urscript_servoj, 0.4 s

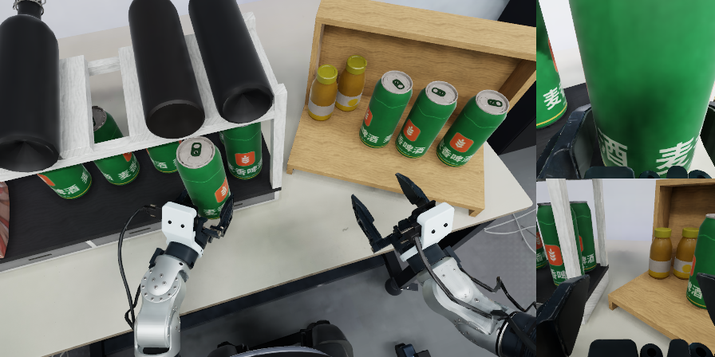R joints 1 -90 38 -25 65 -41 -17, 302 -203 180, 95 30 6, 30 -95 0, 79. L joints -15 7 -3 -23 -9 38 -17, 367 57 125, 89 -46 -6, -46 -89 3, 66. Camera 64 9 681, 49 -8 -87, -16 -99 0
servoj([0.0205, -1.5657, 0.6688, -0.4413, 1.1418, -0.7131, -0.3020]) # right
rq_move(20) # right
servoj([-0.2602, 0.1305, -0.0445, -0.4088, -0.1576, 0.6566, -0.2887]) # left
rq_move(60) # left

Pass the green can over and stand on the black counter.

servoj([0.1418, -1.7671, 0.6513, -0.3682, 1.4502, -0.8254, -0.2496]) # right
rq_move(21) # right
servoj([-0.2893, 0.0413, -0.0804, -0.4095, -0.0606, 0.6310, -0.1195]) # left
rq_move(99) # left
